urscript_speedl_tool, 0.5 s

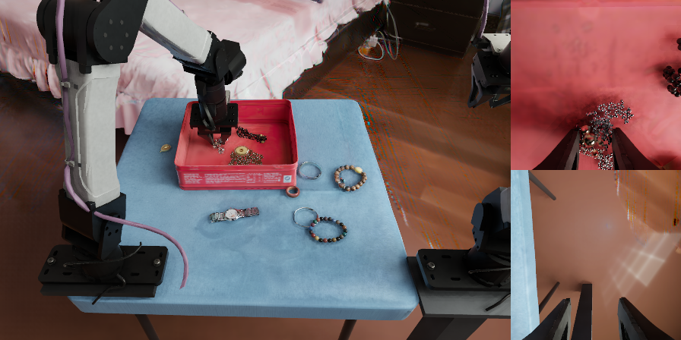R 404 365 548, 1 95 32, 100 0 -3, 32. L -96 538 660, -1 98 20, 100 1 0, 21. Camera 557, -1 70 72, 100 1 0

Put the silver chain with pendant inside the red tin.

speedl(in_tool([0.000, 0.000, 0.000, 0.00, 0.00, 0.00]), a=5) # right
rq_move(162) # right
speedl(in_tool([-0.001, 0.000, 0.001, 0.00, -0.01, 0.00]), a=5) # left
rq_move(235) # left
